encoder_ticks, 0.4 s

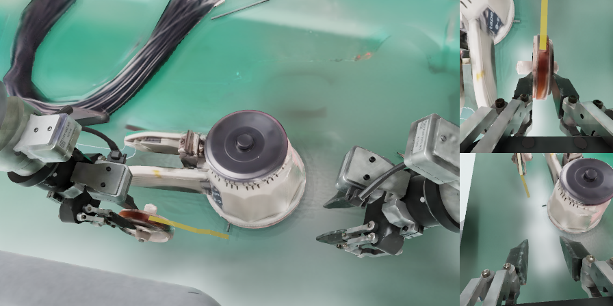R joints -49 -33 -1 134 63 0 -43, 244 -178 196, 4 61 -79, 100 -6 0, 41. L joints 93 57 -55 -142 -87 20 12, 225 86 139, 0 -32 -95, -100 0 0, 20. Camera 33 -199 791, 42 23 -88, 21 -96 -15
1489,1668,2041,3578,2768,2048,1555,41,3109,2699,1425,431,1053,2271,2183,20

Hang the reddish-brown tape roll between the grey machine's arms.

1489,1668,2041,3578,2768,2048,1555,42,2937,2454,1715,496,1273,2096,2398,0
